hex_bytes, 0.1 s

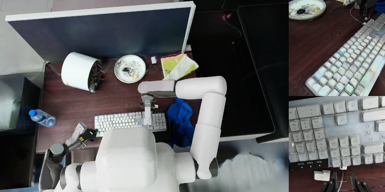R 1 1149 354, 1 100 0, -100 1 5, 25. L -303 1155 216, 53 65 54, 71 0 -70, 0. Camera 1188, -2 94 35, 100 2 0

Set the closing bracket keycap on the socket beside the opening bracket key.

7FE801844800800800A17800800800800800800FFF
